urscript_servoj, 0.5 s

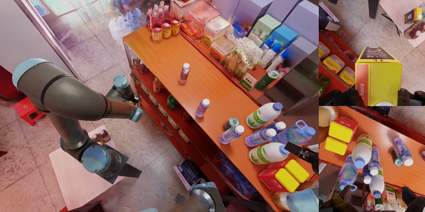R joints 45 -127 110 -96 -71 -41, 372 -364 1227, 48 -1 -87, -1 100 -2, 88. L joints 87 -73 141 -163 -88 -22, 402 425 759, 9 3 -100, -33 94 0, 50. Camera 63 12 1793, 36 20 -91, 49 -87 0
servoj([0.7925, -2.2211, 1.9240, -1.6694, -1.2413, -0.7127]) # right
rq_move(0) # right
servoj([1.5120, -1.2815, 2.4545, -2.8457, -1.5421, -0.3821]) # left
rq_move(109) # left

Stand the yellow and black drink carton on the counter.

servoj([1.3098, -1.5723, 2.2512, -2.3603, -1.5390, -0.3923]) # left
rq_move(223) # left
